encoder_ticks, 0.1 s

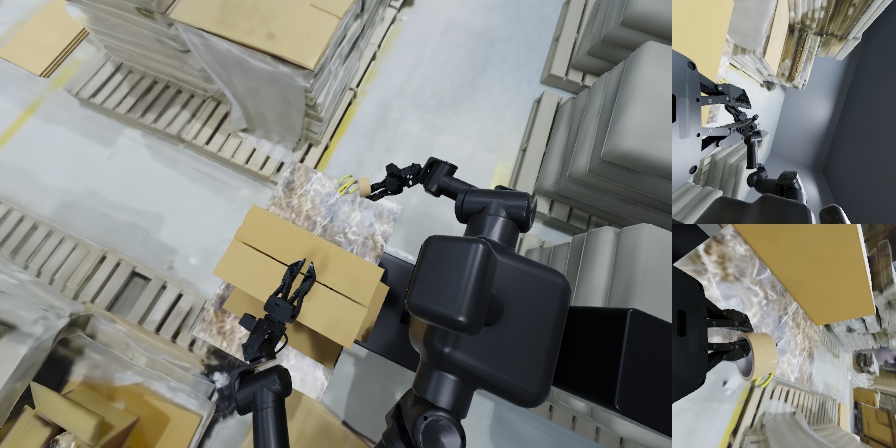R joints 32 -23 -20 -97 -9 11 46, 305 -368 86, 63 43 -64, 49 -87 -10, 12. L joints 90 111 62 -112 85 -17 -50, 361 44 456, -6 -100 -1, -96 6 28, 22. Camera 248 92 1204, 11 -24 -96, -91 -41 0
2412,1783,1820,942,1950,2174,2572,12,3078,3313,2756,775,3020,1858,1483,22

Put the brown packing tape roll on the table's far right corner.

2437,1763,1824,871,2009,2164,2538,0,3078,3313,2756,775,3020,1858,1483,22
